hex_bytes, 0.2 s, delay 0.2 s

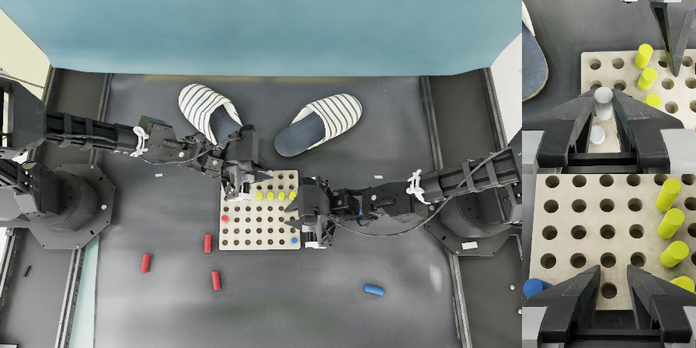R 57 754 134, -71 70 1, 1 0 100, 21. L 4 716 226, 77 63 -1, -2 0 -100, 11. Camera 783, -1 95 30, 100 1 0

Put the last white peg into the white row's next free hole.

8007FB800800800800AAC8007FF7F5800800800FFF
